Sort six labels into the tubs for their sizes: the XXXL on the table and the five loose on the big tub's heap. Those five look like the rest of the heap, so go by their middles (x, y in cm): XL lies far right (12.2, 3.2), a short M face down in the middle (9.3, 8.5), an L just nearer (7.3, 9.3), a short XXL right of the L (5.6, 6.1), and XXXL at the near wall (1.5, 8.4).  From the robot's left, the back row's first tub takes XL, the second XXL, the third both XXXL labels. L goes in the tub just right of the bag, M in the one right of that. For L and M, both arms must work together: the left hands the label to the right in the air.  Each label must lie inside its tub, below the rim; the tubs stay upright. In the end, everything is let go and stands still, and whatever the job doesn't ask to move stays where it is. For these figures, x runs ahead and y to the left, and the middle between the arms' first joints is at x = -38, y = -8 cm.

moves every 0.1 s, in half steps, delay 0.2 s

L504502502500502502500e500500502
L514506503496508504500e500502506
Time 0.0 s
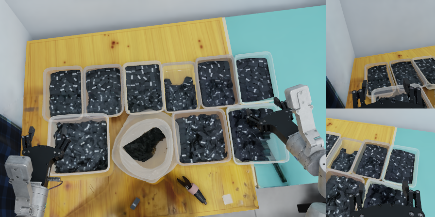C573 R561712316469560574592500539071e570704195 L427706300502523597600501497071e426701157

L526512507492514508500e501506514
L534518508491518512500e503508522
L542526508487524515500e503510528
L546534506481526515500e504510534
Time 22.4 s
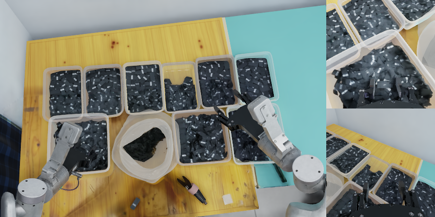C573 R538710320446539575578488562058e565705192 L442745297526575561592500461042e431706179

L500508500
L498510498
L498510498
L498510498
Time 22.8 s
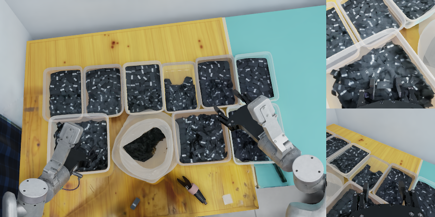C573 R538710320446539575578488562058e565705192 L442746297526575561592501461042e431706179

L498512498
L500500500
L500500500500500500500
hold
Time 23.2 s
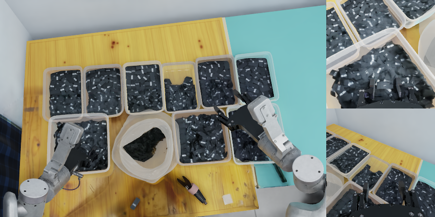C573 R538710320446539575578488562058e565705192 L442747297526575561592501461042e431706179

hold
L500504498500500500493
L500504498500500500493
L500504498498500500483
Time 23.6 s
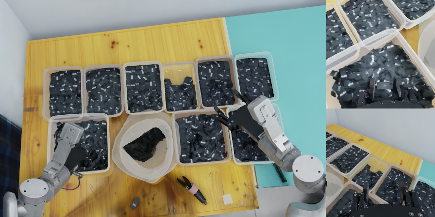C573 R538710320446539575578488562058e565705192 L442746298526575561592501460042e431706179

L498504500498500500487
L500504500498500500491
L500502500500500500494
L500502500500500500494
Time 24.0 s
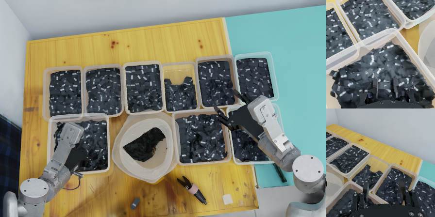C573 R538710320446539575578488562058e565705192 L442747297526575561592501461031e431706179

L500502500500500500494
L500500500500500500504
hold
R484500501504494500471 L508472504500502492500
R470498503510490502471 L516444507499502486500
R466498506510488502480 L517424515503504486500
R462500506510488502495 L521420521505504482500
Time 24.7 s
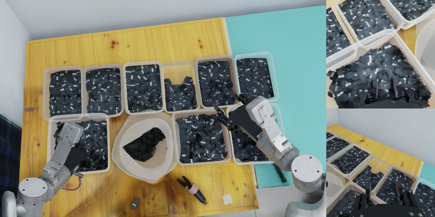C573 R536710320444537574576486564041e565705193 L444744297529575560592496460031e431706180

R458496506512486501500 L525422523505504478500
R466498504510490502500 L519438521503504484500
R462498506510488502500e509498512 L525444527503506480500
R454498506514484501500e511498518 L536442534503508472500
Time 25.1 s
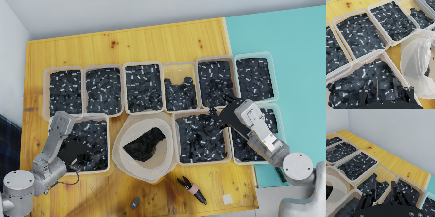C573 R528710321437531572570482569029e565705195 L449731300541570559589485457031e429705186

R450498508516482499500 L542450542504506466500
R450498508516482501500 L546458546504506464500
R448496508516482501500 L548464546502508464500
R448496508514482501500 L546462546502508464500
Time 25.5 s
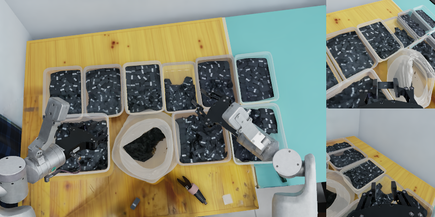C573 R519709322429523567562475574029e565705198 L457722306557559557582467453031e430704194

R448496508516482501500 L546462546504508464500e498486548
R448494508516482501500 L546462546504508462500e494484546
R448496508516482501500 L540470544502508466500
R448494510516482503500 L546466544502510464500
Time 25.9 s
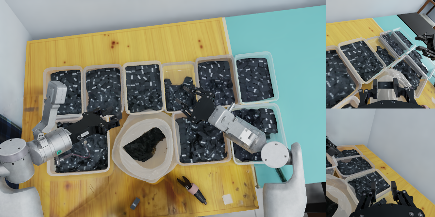C573 R508708323421515559552466579029e564704204 L467716315574540554567447448031e433702203

R450494508514484503500 L544464542502508466500
R458494508512486501500 L536468536503506472500e492480540
R466496506510488500500 L529472529503504478500e483482533
R480498505504494500500 L511490516502504492500
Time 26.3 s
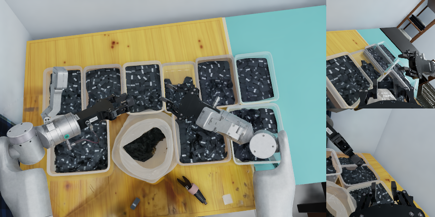C573 R498708324414508550542458580029e563704211 L476711322585520549549433444031e434699212

R484498505504496500500 L511486514502504492500
R482498503504494502500 L513482515503502488500
R482498503504494502500 L517482515503502488500
R486498503504496500500e507496512 L513484513502502490500e485488515
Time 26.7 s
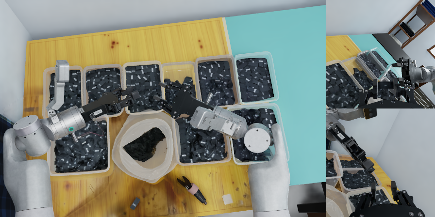C573 R494707325411506546538454580029e562703215 L479709326587512547541429443031e432696217

R488498501504496500500e508496510 L509482514502502492500e479488515
R490500500 L506494510502502496500
R490500502504498500500 L508488510504502494500
R488498503504496500500 L510486510504502492500
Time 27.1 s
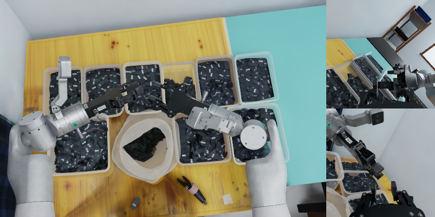C573 R491707325410505543536452580029e562702217 L481707328589506546535426442031e431694220

R492498502 L510486508502502494500
R496498502 L506488506e486494505
L502488502e486496501
L498498500
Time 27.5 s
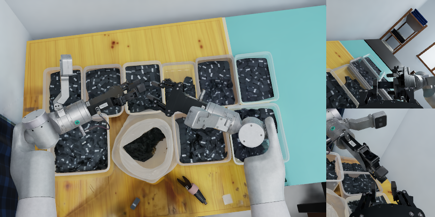C573 R490707326409504541534451580029e562702219 L483706329589502545531425442031e431693222

L500494502
L500494502
L500494502
L502494502
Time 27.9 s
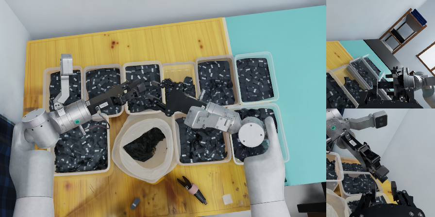C573 R490707326409504541534451580029e561702219 L483706329589503545532425442031e429693222

L502496500
hold
hold
hold
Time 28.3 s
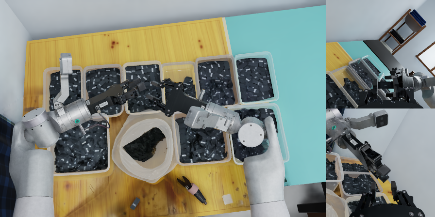C573 R490707326409504541534451580029e561702219 L483705329589502545531426441031e429693222

hold
R490498506
R483498513498498500500
R483498515
R490498510498498498500
R492500506
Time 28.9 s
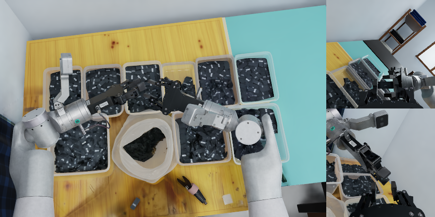C573 R488707327409504541534452581029e560701221 L483705329589502545531426441031e429693222

R490502506
R488502507
R488500507
R492500504
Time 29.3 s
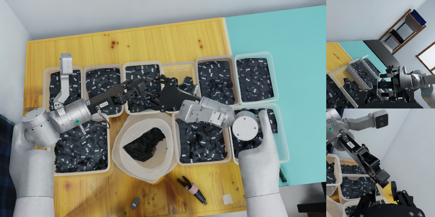C573 R486707328408505540533452581029e559701223 L483705329589502545531426441031e429693222

R494502504e510496506
R494504504e510496506
R500504504500500498479
R502502502500500500479
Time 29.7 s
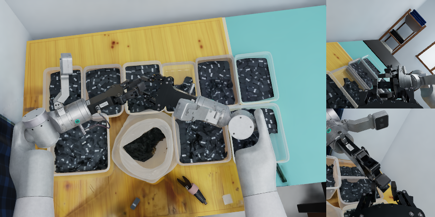C573 R484706329408505540533452581029e559700224 L483705329589502545531426441031e429693222

R504502502500502500486
hold
hold
hold
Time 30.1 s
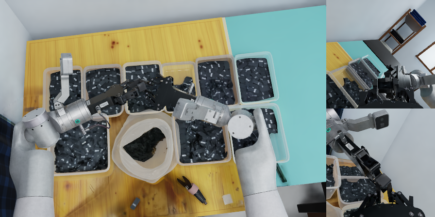C573 R483707329408505540533452581012e560700224 L483705329589502545531425441031e429693222

hold
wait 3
L498500500500500500517
L498500500500500500517
L498500500500500500512
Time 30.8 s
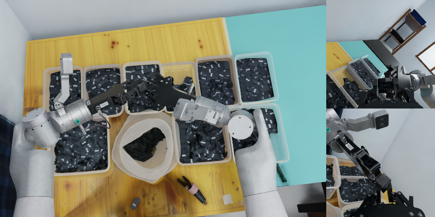C573 R484707329409505540533452581012e560700224 L483705329589502545531425441032e429693222

R496498498
R496498498
hold
hold
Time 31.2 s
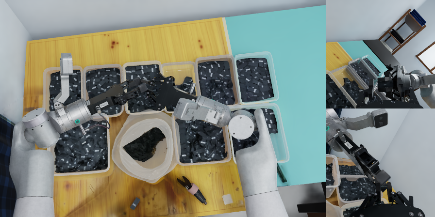C573 R484707329409505540533452581012e560700223 L483705329589502545531425441046e429693222

R518498491
R539496482
R557514473488508493490 L490506496496492506500
R559532467475514483490 L478512493492484510500
R537526472481510487504 L483510489494488506500
R539524472483512489500 L483512489492488506500e488516466
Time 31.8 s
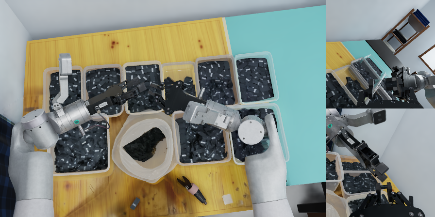C573 R491708326410510543535456583012e564701219 L482706329587506548536425444046e429694220

R549530468475516485500 L477514489490484510500e488518460
R539524474481510489490 L485516487492492510500
R537524472483510489490 L485512489494490508500
R549530470475516485504 L476512491490484510500
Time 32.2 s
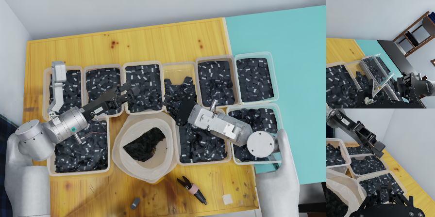C573 R499713320416525548539465585012e569703209 L477708328582514556545425452046e429698212

R537522476483512489500 L485508489492490506500
R537522474483510487500 L485506489494490506500
R549530468475514483490 L477514489492484510500e501512468
R537520474483510489490 L488510491494488506500e493508474
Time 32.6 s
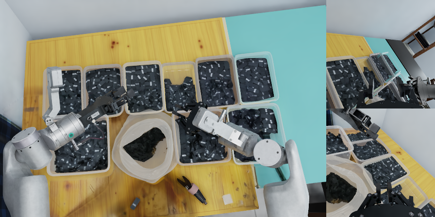C573 R507718315423539551544474586012e573702203 L473710326576522561554426460046e430701207

R537522474481512489504 L487514487492490508500
R549532468473516485500 L479516487490486510500
R535520476483510489500 L486508491494490506500
R529526483483510487490 L486508491492488506500
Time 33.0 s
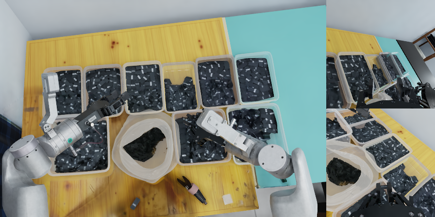C573 R515724310433554550550483585012e576701199 L469713324568530567562428470046e430702202

R537540478475516483490 L477514489490484510500e499506476
R529552481471518481504 L475514485491482512500e497506472
R519560487469518481500 L471520483489482515500
R512564497469516483490 L477514483489484513500
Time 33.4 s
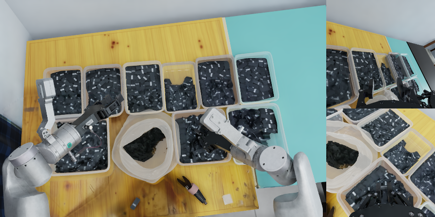C573 R523731305445569547558491581012e579700199 L464715323558538572569430481046e433704198

R510564502471516481490 L477512487488482511500e513504483
R504548504483510489504 L481514487488484511500e508502490
R496530506 L485516485487488513500
R498516502500500500514 L495514486482490509506
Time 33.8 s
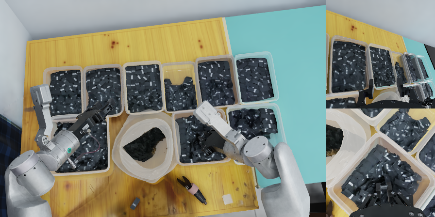C573 R526745304460584536567500575012e578700204 L458719320544550575577436497046e436705195

R498506498500500500510 L502512490482490507506
R500490498500500500507e490504496 L510510494480494507510e517496521
R498476500e494502500 L514510493478498505507e513492529
R496454502506498508500 L514512493480500507511
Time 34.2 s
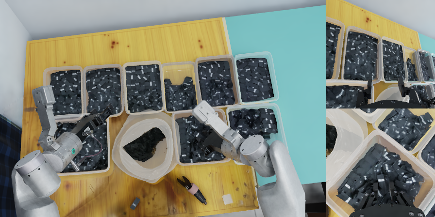C573 R526747304461585536567500574021e577701205 L457723317535562570581443511052e442705197

R498444504511496512500 L518508495484500503508
R502452502508498510500 L514506497486500503505e491494522
R502474500504498506500 L506504498492500502500
R502478500504498506500 L504504500494500502507
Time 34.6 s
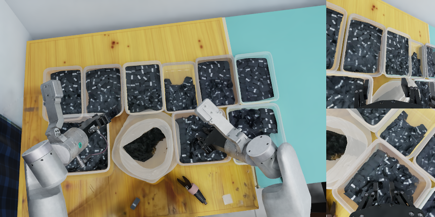C573 R525739304456581539566500575021e577701204 L459725316532572561583447519064e445703202

R502474500504498506500 L506506498492500502507
R500474500504498504500 L510502498492500500505e483496513
R500480500504498504500 L508502498494500502500e470498509
R500482500 L500504498496502504500
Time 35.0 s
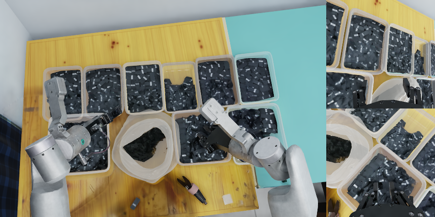C573 R525734304452578541565500576021e578701203 L460726315531576557583449522070e444703204

R502484500502500504500 L504502500496502502500
R500484500504500504500 L504504498496500502500
R500486500 L506502498496500500500e468496507
R498488500502498504500e514494499 L506502498496500500500e454496506
